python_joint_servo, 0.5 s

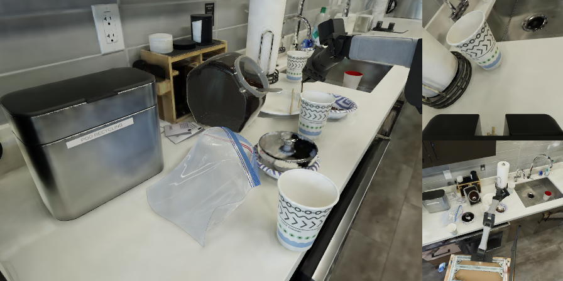R joints -12 146 138 -25 13 40, 662 -149 67, 76 -39 -52, -64 -63 -45, 2. Camera 1 567 384, 75 -39 -53, -46 -89 1
arm.servo_j([-0.204, 2.542, 2.409, -0.432, 0.234, 0.700])
arm.gripper.move(0.002)

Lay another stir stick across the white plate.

arm.servo_j([-0.202, 2.546, 2.413, -0.428, 0.214, 0.703])
arm.gripper.move(0.001)
